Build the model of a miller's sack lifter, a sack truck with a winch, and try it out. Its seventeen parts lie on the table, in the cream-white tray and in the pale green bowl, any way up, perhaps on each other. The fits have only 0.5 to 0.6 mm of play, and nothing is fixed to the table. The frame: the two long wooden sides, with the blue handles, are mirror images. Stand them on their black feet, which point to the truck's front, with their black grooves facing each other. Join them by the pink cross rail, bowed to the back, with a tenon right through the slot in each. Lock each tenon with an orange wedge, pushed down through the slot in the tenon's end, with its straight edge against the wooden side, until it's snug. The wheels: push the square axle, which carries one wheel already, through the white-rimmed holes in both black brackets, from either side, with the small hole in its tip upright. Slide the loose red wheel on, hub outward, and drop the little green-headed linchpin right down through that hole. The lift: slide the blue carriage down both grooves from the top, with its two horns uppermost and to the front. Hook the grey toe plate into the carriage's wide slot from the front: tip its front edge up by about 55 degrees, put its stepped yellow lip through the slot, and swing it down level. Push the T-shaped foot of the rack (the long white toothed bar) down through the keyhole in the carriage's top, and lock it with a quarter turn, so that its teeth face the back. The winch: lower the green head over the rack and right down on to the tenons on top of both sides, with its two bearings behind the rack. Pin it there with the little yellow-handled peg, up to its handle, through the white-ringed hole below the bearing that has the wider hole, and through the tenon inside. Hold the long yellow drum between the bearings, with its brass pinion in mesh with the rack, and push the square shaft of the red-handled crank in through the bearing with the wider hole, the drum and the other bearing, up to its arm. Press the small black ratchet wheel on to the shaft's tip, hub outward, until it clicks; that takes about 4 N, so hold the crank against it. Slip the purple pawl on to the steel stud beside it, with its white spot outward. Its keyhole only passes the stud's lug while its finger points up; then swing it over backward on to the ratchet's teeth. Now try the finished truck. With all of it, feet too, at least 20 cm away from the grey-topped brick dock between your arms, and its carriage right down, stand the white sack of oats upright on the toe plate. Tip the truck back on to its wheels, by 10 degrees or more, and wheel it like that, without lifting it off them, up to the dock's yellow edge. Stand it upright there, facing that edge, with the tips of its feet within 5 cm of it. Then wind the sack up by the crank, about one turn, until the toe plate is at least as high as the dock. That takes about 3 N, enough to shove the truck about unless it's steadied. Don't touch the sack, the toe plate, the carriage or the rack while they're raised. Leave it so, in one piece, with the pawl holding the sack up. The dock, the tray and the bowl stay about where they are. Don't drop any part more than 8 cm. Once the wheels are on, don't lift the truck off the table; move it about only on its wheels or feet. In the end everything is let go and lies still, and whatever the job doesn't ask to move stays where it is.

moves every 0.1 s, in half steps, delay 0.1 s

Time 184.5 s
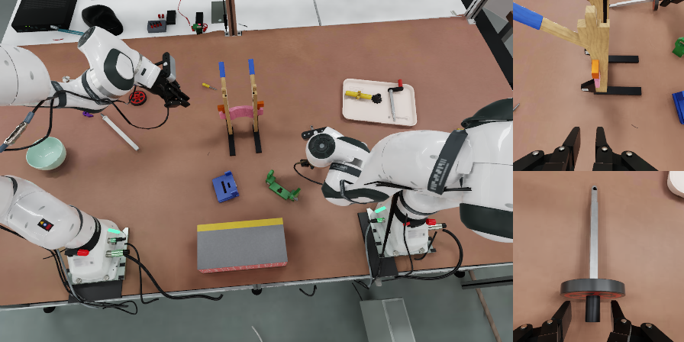C565 R559753376519592533596475513047e597604298 L438710413551586509515501401021e365594313

R502500498500502502460
R500502498500502502460
R498502498500502502460
R498502498500502502467
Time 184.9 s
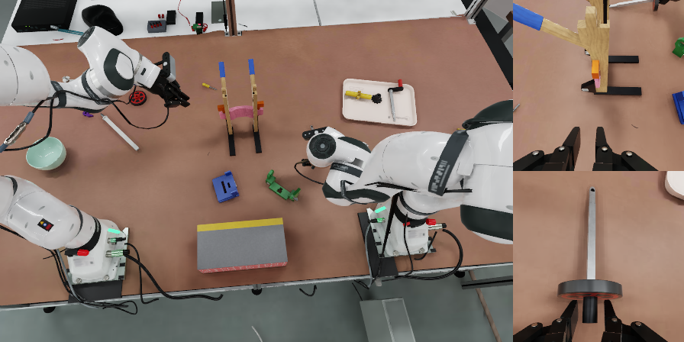C565 R560753376520592533596475513025e597604298 L438710413551586509515501401021e365594313

R498502498500502502482
R498502498500502502482
R498502498500502502482
hold
